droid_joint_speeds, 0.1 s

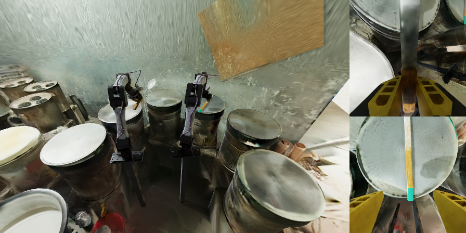R joints -25 107 104 -63 5 11, 392 -401 1008, 32 -25 -92, -61 -79 0, 94. L joints 1 119 120 -86 29 32, 411 128 1008, 8 -49 -87, -54 -75 37, 23. Camera -600 -64 1601, 79 -8 -61, -10 -100 0

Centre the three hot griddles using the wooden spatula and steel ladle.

[0.00, 0.00, 0.00, 0.00, 0.00, 0.00, 0.00, 0.11, 0.00, -0.03, -0.01, -0.30, -0.51, 1.00]
